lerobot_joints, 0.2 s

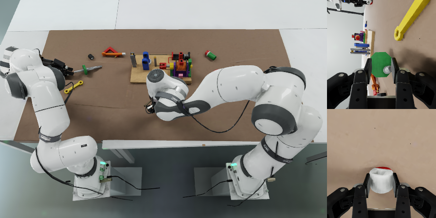R joints 34 10 23 -127 -8 136 41, 281 42 32, 0 0 -100, 40 -91 0, 40. L joints 11 59 34 -70 -68 50 -128, 535 580 51, -15 -96 -23, -10 25 -96, 34. Camera -179 1 1049, 42 2 -91, 0 -100 -2
{"right_j1.pos": 34.3, "right_j2.pos": 9.6, "right_j3.pos": 23.4, "right_j4.pos": -127.1, "right_j5.pos": -8.1, "right_j6.pos": 135.7, "right_j7.pos": 40.6, "right_grip.pos": 46, "left_j1.pos": 10.8, "left_j2.pos": 59.4, "left_j3.pos": 33.7, "left_j4.pos": -70.0, "left_j5.pos": -68.0, "left_j6.pos": 50.5, "left_j7.pos": -127.6, "left_grip.pos": 39}

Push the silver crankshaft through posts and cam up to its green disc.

{"right_j1.pos": 34.3, "right_j2.pos": 9.6, "right_j3.pos": 23.4, "right_j4.pos": -127.1, "right_j5.pos": -8.1, "right_j6.pos": 135.7, "right_j7.pos": 40.6, "right_grip.pos": 0, "left_j1.pos": 11.2, "left_j2.pos": 58.8, "left_j3.pos": 32.5, "left_j4.pos": -73.0, "left_j5.pos": -71.6, "left_j6.pos": 51.1, "left_j7.pos": -128.2, "left_grip.pos": 39}
